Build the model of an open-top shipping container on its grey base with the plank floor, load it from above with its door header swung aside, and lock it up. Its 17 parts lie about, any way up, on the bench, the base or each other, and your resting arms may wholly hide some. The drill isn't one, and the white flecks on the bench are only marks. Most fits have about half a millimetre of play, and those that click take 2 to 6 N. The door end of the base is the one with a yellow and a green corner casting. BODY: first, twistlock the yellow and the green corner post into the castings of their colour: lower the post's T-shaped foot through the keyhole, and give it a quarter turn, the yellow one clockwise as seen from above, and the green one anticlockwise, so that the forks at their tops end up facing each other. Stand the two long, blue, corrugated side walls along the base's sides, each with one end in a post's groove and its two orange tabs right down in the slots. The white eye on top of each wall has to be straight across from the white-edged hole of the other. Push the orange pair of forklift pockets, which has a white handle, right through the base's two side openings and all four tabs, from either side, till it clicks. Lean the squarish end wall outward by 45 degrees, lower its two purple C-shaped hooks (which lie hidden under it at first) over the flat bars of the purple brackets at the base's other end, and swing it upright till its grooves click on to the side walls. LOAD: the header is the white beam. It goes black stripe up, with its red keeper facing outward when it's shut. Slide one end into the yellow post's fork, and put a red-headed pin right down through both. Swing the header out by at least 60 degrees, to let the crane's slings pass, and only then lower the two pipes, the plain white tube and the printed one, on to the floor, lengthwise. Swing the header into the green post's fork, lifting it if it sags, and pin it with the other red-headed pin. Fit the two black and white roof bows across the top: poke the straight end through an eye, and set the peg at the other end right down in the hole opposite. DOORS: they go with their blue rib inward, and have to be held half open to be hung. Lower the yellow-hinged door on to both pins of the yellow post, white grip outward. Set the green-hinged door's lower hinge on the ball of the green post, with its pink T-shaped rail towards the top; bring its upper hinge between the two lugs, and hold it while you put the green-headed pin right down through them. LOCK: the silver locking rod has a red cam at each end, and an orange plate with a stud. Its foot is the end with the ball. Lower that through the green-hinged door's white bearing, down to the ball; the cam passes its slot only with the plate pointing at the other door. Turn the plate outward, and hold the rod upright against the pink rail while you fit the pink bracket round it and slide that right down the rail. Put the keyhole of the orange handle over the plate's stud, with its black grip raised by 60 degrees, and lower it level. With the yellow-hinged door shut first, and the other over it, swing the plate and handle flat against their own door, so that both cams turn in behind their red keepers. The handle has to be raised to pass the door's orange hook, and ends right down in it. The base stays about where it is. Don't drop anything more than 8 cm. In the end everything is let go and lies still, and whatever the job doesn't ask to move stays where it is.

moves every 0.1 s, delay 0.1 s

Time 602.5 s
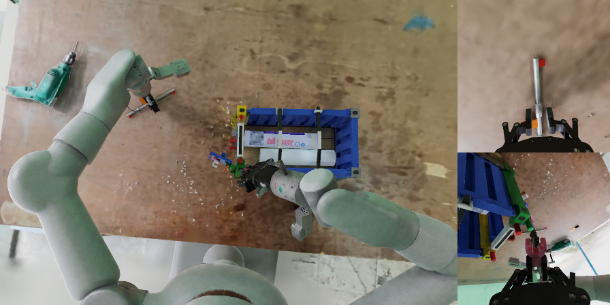C583 R512713264454586522426476438012e612678219 L442786324499600500550501414021e416690257

L500505499
L500504499
L500504499
L500503500
L501503500
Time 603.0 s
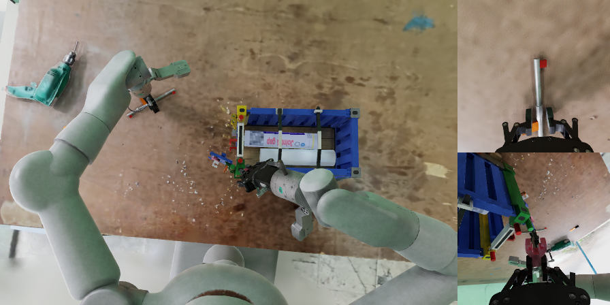C583 R512713264454586522426476438012e612678219 L442788324498600500550501414021e416690257

L501504499
L501504499
L501504499
L501503500
L501503500
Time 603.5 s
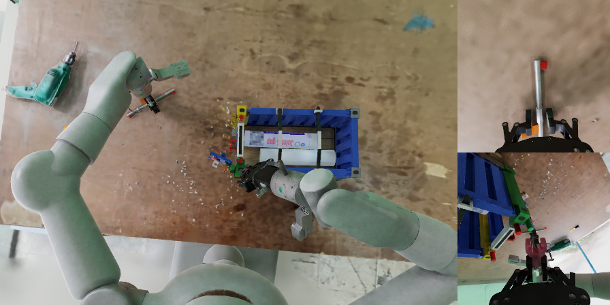C583 R512713264454586522426476438012e612678219 L442789324498600500551501414021e416691257

L500504499
L500505498
L500500500
hold
hold
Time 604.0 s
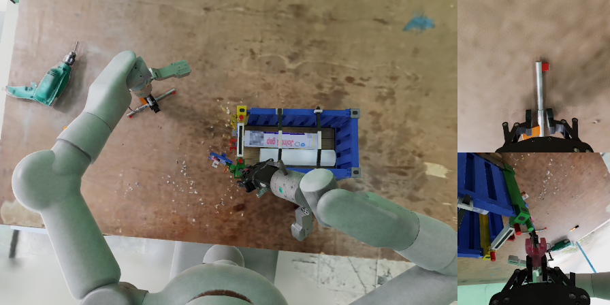C583 R512713264454586522426476438012e612678219 L442789324499600500551501414021e417691258

hold
L500500500500500500489
L500499500500500500489
L500500500500500500481
L500501500501500500487
